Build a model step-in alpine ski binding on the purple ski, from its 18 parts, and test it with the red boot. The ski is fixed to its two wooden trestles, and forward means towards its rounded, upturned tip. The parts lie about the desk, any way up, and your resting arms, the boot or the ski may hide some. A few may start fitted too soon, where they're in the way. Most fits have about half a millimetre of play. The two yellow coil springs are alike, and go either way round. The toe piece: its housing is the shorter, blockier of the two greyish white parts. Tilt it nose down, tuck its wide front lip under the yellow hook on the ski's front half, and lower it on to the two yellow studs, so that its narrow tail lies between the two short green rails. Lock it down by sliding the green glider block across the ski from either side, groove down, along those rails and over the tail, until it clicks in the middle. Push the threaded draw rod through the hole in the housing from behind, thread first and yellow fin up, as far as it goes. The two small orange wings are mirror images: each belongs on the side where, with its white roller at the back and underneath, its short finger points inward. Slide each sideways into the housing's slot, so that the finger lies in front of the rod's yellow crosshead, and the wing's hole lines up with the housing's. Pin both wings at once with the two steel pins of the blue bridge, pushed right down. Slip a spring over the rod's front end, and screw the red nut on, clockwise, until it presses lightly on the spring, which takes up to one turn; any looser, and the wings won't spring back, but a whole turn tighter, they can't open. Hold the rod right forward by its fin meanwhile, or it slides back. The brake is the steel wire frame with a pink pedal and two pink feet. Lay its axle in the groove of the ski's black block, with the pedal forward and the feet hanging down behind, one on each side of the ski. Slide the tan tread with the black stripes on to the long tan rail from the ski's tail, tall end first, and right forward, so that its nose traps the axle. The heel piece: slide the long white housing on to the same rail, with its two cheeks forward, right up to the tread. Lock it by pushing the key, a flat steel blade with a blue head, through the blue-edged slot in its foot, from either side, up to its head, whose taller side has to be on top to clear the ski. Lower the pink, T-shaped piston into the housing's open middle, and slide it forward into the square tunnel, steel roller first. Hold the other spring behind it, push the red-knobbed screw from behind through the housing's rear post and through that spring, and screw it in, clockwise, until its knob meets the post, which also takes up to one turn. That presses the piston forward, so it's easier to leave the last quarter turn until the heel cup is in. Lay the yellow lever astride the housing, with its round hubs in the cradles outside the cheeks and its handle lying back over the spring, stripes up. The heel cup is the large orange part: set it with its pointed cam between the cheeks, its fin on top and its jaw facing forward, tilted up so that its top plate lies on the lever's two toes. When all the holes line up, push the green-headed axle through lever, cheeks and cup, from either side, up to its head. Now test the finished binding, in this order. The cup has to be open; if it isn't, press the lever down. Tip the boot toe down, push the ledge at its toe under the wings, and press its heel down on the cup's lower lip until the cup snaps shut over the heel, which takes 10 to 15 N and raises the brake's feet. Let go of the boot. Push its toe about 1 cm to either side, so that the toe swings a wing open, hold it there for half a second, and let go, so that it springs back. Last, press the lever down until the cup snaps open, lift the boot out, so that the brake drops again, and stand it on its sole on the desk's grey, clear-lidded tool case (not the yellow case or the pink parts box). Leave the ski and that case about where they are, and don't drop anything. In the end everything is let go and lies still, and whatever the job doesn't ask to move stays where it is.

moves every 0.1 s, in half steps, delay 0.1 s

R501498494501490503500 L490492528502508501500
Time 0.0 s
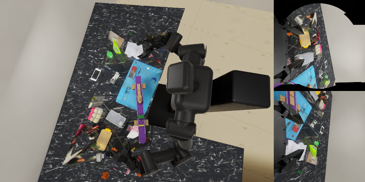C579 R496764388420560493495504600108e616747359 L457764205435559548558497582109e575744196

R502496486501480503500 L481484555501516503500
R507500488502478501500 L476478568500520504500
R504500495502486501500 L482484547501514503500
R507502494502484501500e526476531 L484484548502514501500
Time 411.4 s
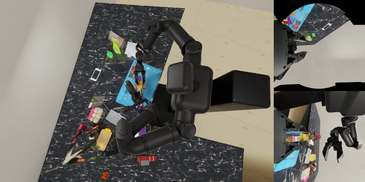C579 R507773315506512401400502494039e547707405 L481741315449519584509404527051e486671220

R495510496
R496512500
R496512500
R496512500
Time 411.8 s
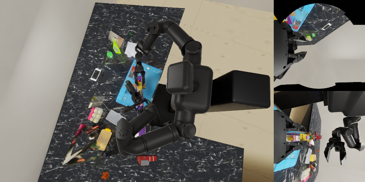C579 R507775314507513401400501493039e546709404 L481741315449519584509404527051e486671220

R496512500
R496512498
R496506500
R496500500
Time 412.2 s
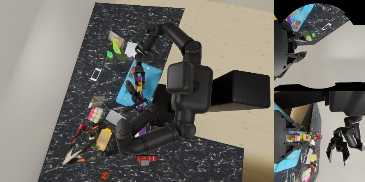C579 R507778314507513401400501493039e546711402 L481741315449519584509404527051e486671220

R496498500
R496498500
R496498500
R496498500
R496498500
R496498500
R496498500
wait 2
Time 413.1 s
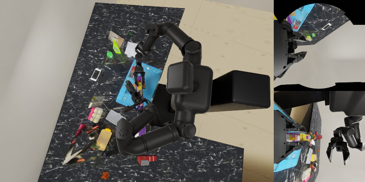C579 R506777314507512401400501493039e546711402 L481741315449519584509404527051e487670220

hold
L526514505495506487500
L555528508490512472500
L542518505493508482500
L540518504491508481500
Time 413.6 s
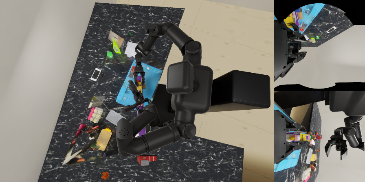C579 R506777314507512401400501493039e546711402 L488745316456528585499405531051e487665221

L558528507488512471500e511450511
L539514506493510482500e507460514
L537516505493510482500
L556528506488512471500
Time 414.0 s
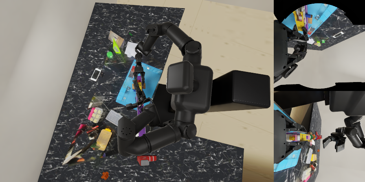C579 R506777314507512401400501493039e546711402 L498750317469541586485409538051e489659222

L535518504493508482500
L535516504492508483500
L556528506488510473500e505480515
L536516507493508482500e504484517
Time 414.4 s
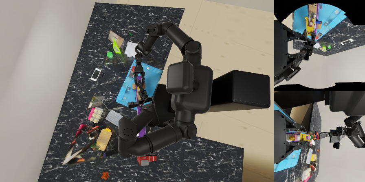C579 R506777314507512401400501493039e546711402 L509755318484552584472416547051e490656222

L534516506494508482500
L554528506490510472500
L539520506493508482500
L536520507493508482500
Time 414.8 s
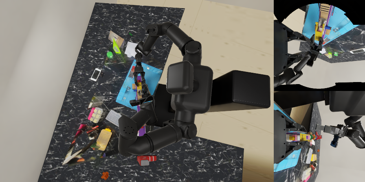C579 R506777314507512401400501493039e546711402 L517758320497557582464423552051e490655224

L558530507488512471500
L539520506493508480500
L539520506493508480500
L558528507488512471500
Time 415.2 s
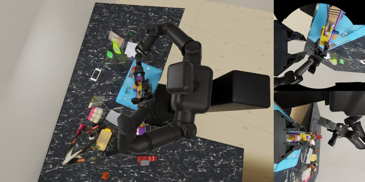C579 R506777314507512401400501493039e546711402 L527763321513562578456434560051e489657226

L541520506493508480500
L534518506494506482500
L544522504490508478500
L543520505492508479500
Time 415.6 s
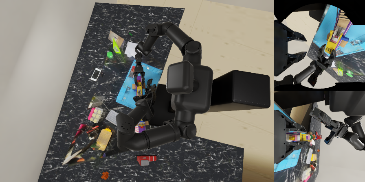C579 R506777314507512401400501493039e546711402 L536767322528564572450446567051e487662228

L524512506497506488500e493530497
L521512502496504490500e494530493
L523510503496504490500
L524510504496504490500
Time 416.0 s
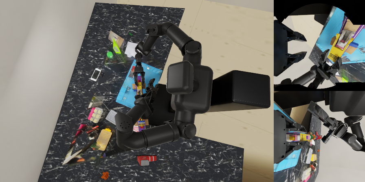C579 R506777314507512401400501493039e546711402 L541769323536563569448452571051e486667229

L518508503498502490500
L517508501497502492500e497526492
L513508499498502495500e498524490
L512504503501502494500
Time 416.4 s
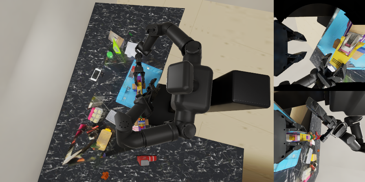C579 R506777314507512401400501493039e546711402 L544771323540563567447456573051e485670229

L511506500499502493500
L511506500498502495500
L511506500497502497500
L508502501
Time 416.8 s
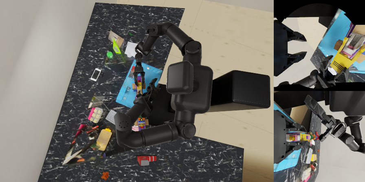C579 R506777314507512401400501493039e546711402 L546772324543562566446459574051e485673229

L504502500e499512491
Le500512489
hold
L503500497
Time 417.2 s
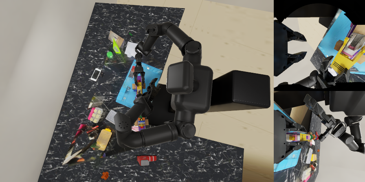C579 R506777314507512401400501493039e546711402 L546772324543562566446459574051e485674228

L503500497
hold
L503500497
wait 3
R501498503497500501500
R501496507
